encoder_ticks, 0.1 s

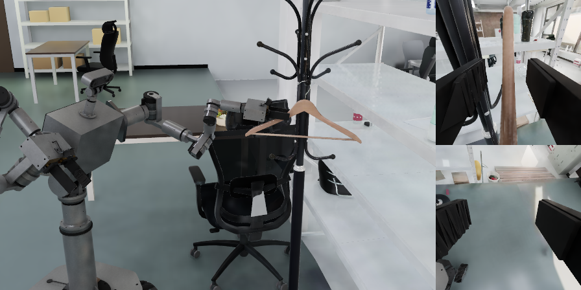R joints 158 15 -55 -106 101 122 25, 517 -525 1219, 73 -3 -68, 18 -95 24, 72. L joints -14 81 -59 -68 23 84 -49, 902 266 1245, 97 22 -11, 22 -97 -2, 44. Base. Camera 1290 -1418 1739, -35 87 -34, 93 37 0
3846,2215,1422,838,3192,3435,2329,72,1884,2969,1381,1271,2309,3002,1491,44,0,0,2048

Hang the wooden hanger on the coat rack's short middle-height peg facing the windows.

3846,2215,1422,838,3192,3435,2329,72,1884,2972,1382,1245,2311,3027,1499,42,0,0,2048
